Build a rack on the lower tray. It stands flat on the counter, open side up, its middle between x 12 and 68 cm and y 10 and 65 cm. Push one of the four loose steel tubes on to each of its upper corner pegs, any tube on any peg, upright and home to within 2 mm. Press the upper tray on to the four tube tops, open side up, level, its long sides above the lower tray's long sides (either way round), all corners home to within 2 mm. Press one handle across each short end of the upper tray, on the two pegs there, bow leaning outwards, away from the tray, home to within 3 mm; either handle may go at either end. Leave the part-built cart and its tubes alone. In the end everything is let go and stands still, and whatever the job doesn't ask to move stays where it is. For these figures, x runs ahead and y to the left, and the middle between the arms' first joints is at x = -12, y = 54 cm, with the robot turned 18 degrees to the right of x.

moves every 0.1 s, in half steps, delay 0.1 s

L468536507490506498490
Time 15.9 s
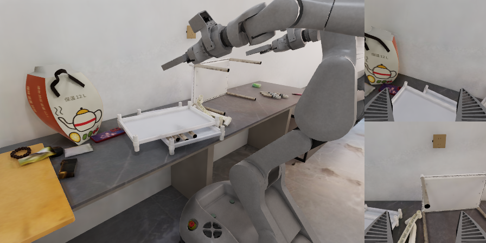C523 R590528542437536568573498568119e684487408 L493525460437535569566476571119e611489346

L435574514481514495490
L421582529479518495483e343632511
L420578535479520495489e327606509
L417580530476520497484
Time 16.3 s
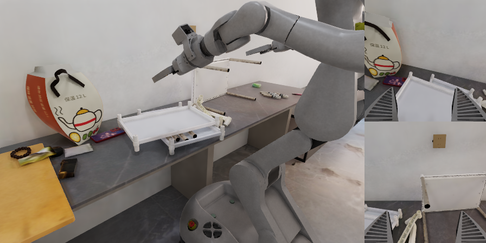C523 R590528542437536568573498568119e684487408 L481541461445547569571483569099e593506348

L418580528476518497490
L416582526476518497484
L413584521474518496489
L412584518474518496483
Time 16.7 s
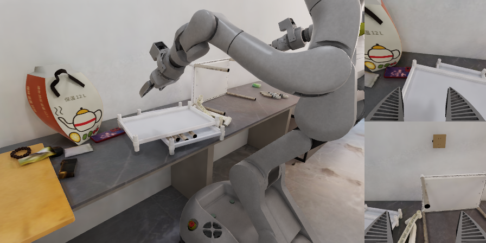C523 R590528542437536568573498568119e684487408 L466559466455561566578491561076e561515351

L410582516474518496490e346472520
L409584514474518498484e350460527
L408580516474518498490
L417570522480512499490
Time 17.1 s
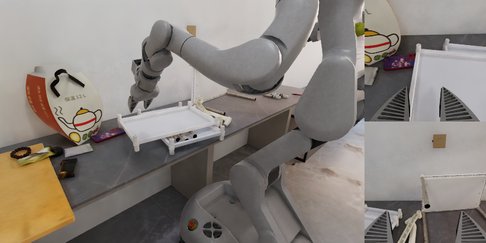C523 R590528542437536568573498568119e684487408 L452579469467574559586497552053e533511356

L422560527485508501500
L442556538493504503500
L451552542
L473528529
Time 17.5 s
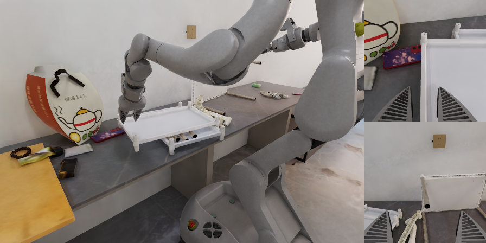C523 R590528542437536568573498568119e684487408 L440594475471579553588501547046e518507366

L487504513
L493496503
L496498501
hold
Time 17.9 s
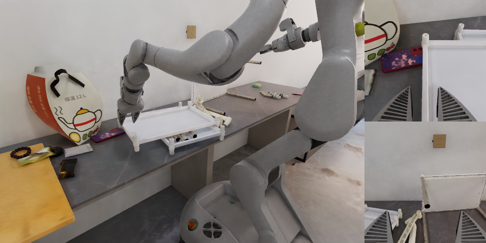C523 R590528542437536568573498568119e684487408 L438596477470579553588502547046e516508370

hold
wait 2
L495520513500500500494
L488540526500500498494
L484542533502500499493
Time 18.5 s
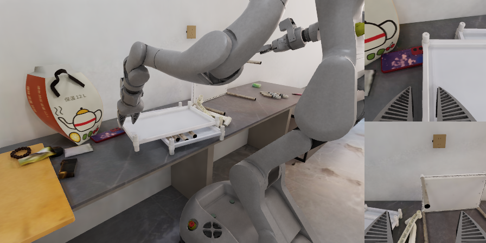C523 R590528542437536568573498568119e684487408 L437599479470579553588502547041e515508372

L482536535
L487530530
L488524524
L489520520
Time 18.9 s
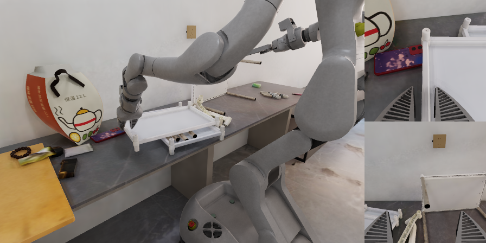C523 R590528542437536568573498568119e684487408 L434607484470579554588501547035e513509379

L494518519
L497508512500502500491
L501500506500502500491
hold
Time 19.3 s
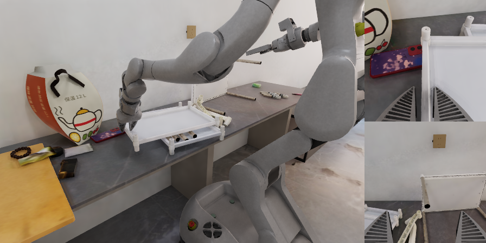C523 R590528542437536568573498568119e684487408 L433610487470579554588501547028e512509383

hold
hold
hold
L500500500500500500475
L500500500500500500475
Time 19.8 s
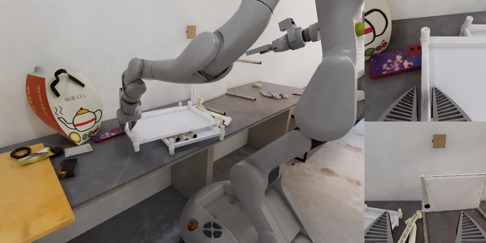C523 R590528542437536568573498568119e684487408 L433609487470579554588501547020e511509383

L500500500500500500487
L500500500500500500487
L500500500500500500487
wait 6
R499502498493496503500 L503484503
R495504495488492506500 L509466506
R492506492480486508494 L511448505501498496490
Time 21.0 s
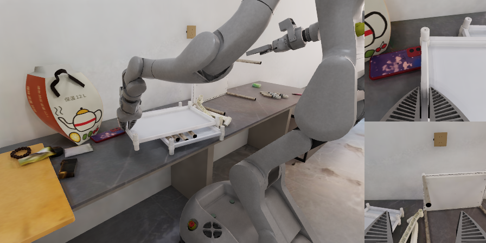C523 R590528542435538566572501570119e683489409 L433607487470579554589502546014e511509382

R488508489473482510494 L512436503503498495490
R484504488471482512492e493590576 L508420502506500493490
R484502488470482514495e496592596 L508410500507500489490
R482506488471480512493 L511408505507504489490
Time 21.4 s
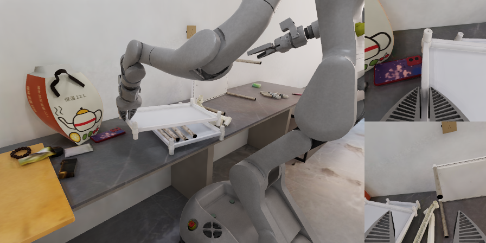C523 R588530538425544549562521575109e681502420 L435594488472579555588498547014e511507379

R484508490471480512500 L516408512508508492490
R483504492473480512493 L528414523510516494490
R485504492473480512495e523536614 L536420531509524496490
R486506491471480512493e537516607 L550430540511532498490
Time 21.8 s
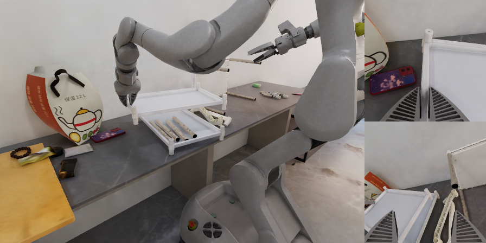C523 R585532535416546528548543576099e681516441 L439577491481577561592491539014e507502376

R493514494471480510500 L559434548514538501490
R493512494471480510493 L564434554516540504490
R492508492471480510495 L564436554515542506490
R489508487471480512493e541480581 L565436556515542506490
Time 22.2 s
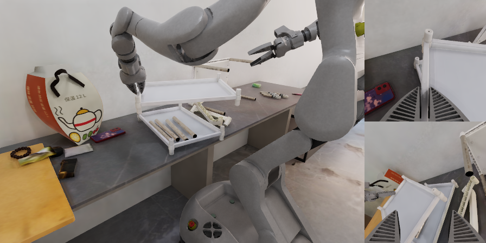C523 R584534532410542506534562571090e686518460 L452565500498571570599490513014e502495374

R487508485469478511500e550468577 L561436555516542504490
R496516491469480509493 L559434555516540504490
R494512490471480510495 L557432554515540506490
R491510494471480510493e523466577 L559432555517540506490
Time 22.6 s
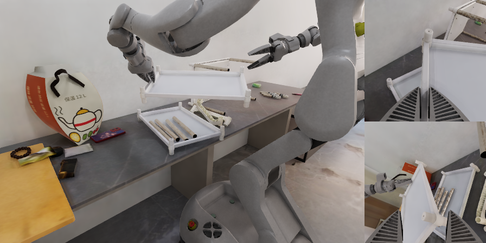C523 R582535528407533483518579558080e692514475 L466554510519564574598492482014e498489378

R491510496471480510500e522460581 L559432557518542504490
R495510497473482510493 L533454536510524502490e476472531
R493506496473482510500 L506472518506506501490e486474509
R490508498473482510493e485472583 L493486503
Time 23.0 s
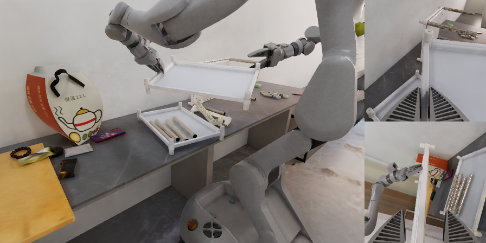C523 R580537524409520464504591541070e694509489 L476545517533559573592496461014e494485385

R489506502473482510500e478472587 L500492502
R497502514487490505500 L503494503
R497494522 L503494503
R498496508 L503496503e496490501
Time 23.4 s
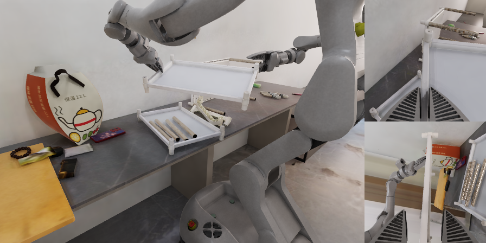C523 R579538523412508453495596526064e690505501 L475544517533559574592497462014e493484384

hold
L496498499
hold
hold
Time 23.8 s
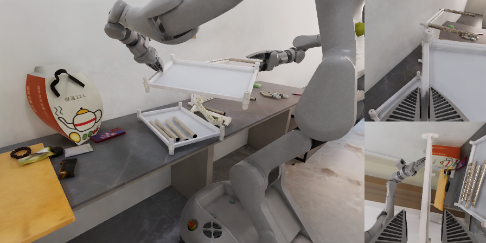C523 R579538524412508453495596526064e690505501 L476544518533559574592497461014e493483384

hold
hold
hold
hold
hold
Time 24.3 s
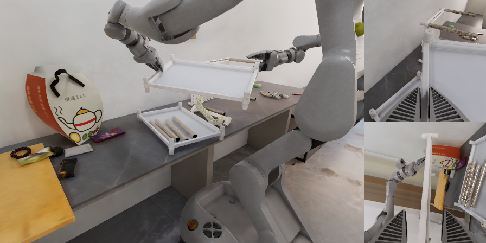C523 R579538524412509453495596526064e690506501 L476544518533559574592497462014e493483384

hold
R478506480498502501500
R458510461496504501500
R443506452495506503500
R445506454495504503500e497520470
R444502460e493512484
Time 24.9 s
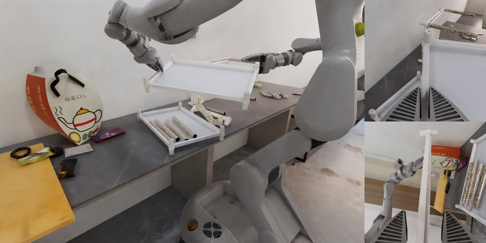C523 R570540517411507456495597525064e688510496 L476544518533559574592497461014e492483384

R444506468
R450496478
R457494482
R474494488
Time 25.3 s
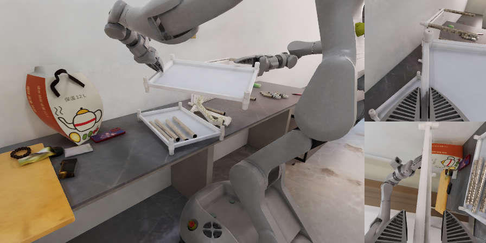C523 R560542511411507456496597524064e686513494 L476544518533559574592497461014e492483384

R485494492e505494503
R493494496500500502460e509490506
R500498502502500500460
R500496500500500500460
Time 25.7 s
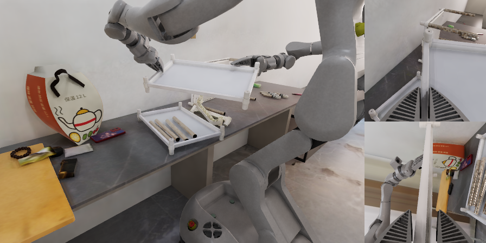C523 R557542510410506456495597524037e685513495 L476544518533559574592497461014e492483384

R499496498500500500471
R499496498498500500471
R500496498498500501471
hold
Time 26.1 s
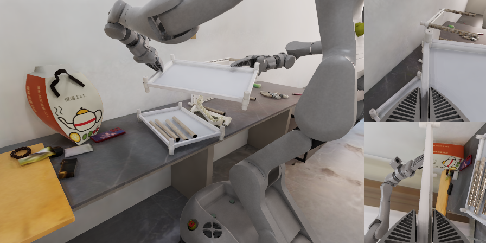C523 R557542510410507456495597525029e685513495 L476544518533559574592497462014e492483384

hold
hold
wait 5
L500500500500500500530
L500500500500500500530
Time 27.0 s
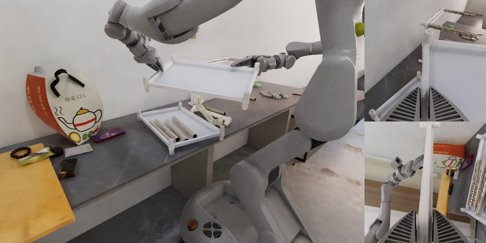C523 R557542510410506456495597524029e685513495 L476544518533558574592497461016e492483384

L498500500500500500525
L498502501500500500505
L498500501
hold
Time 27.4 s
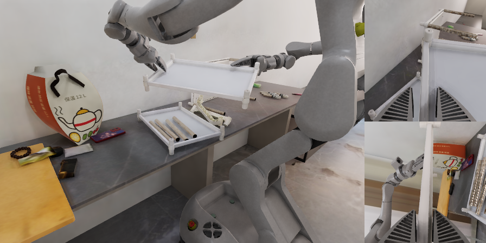C523 R557541510410506456494597524029e685513495 L476544518533558574592497461042e492482383

hold
L488476479
L480450461
L475436449
L478440446
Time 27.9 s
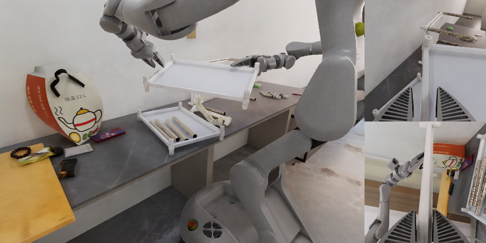C523 R557541510410506456495597524029e686512494 L474537513533558574592498461042e492479380

R527480527498516501490 L482450446498496500500e498444454
R553458553495532505490e569472442 L489460448496494499500e504442449
R572456562490538506490 L513516452491482504500
R578468553489538504490 L544560461489472504500
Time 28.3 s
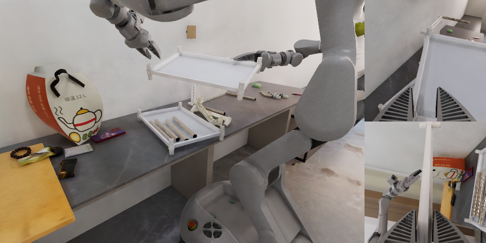C523 R563534518405502469494597523029e693510488 L471526505530558576594498465042e493471371

R577470557491540504490 L580614455484468498500
R575476558489540504490 L589628453482466496500e562560428
R574484562488540506490 L597630453482466496496e567586442
R575488565490540506490 L596620459487466495500
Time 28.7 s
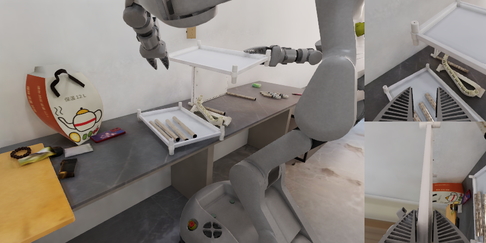C523 R577527531400497496496598517029e702505471 L480541500509564577599500488042e503476357

R577496567492540506490 L593610464489466495500
R577500567492540506490 L588604467488464497500
R576504569490540506490 L589598469488464497500
R576506571492540506490 L587594469490464498500
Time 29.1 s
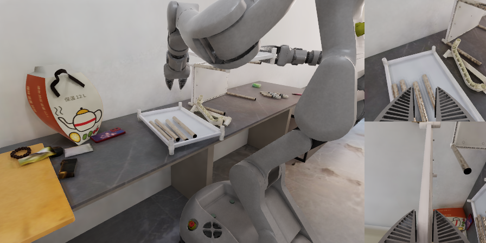C523 R592525545403493523495599512029e703503455 L495562494490569571599501514038e518495351

R576508571492542506490e474508434 L576590474492468498494
R578506571492542506490e467508437 L565588476492472498494
R549502544495526503490 L544580488494478501500
R519500517500508500490 L530574495496482501500
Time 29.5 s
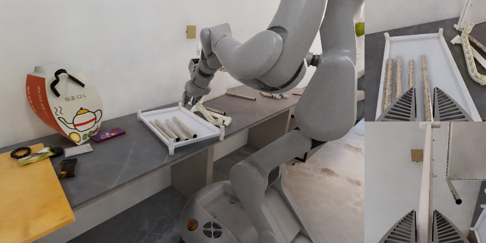C523 R605527558413491548494600508029e700504444 L509580489476573563594502534032e535509352

R503498503 L510570502498488500500
R503496503 L500568508499494498500
R501496502 L491566514
R502496500 L488564518
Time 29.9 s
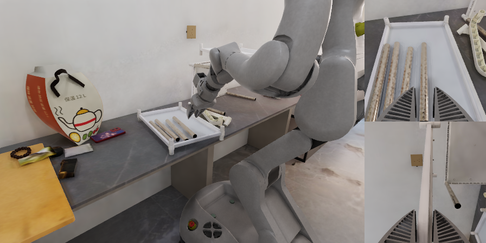C523 R607527559414491550494600507029e699504443 L512595490472575560592503540032e539514355

L489536512
L493510504
hold
hold
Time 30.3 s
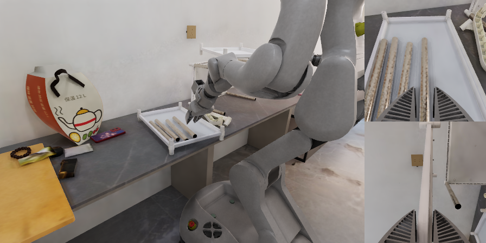C523 R607527559414491550494599508029e699504443 L510601492472575560592503540032e538515358

hold
L502522500
L504544501501498502500
L502550500
L502546500
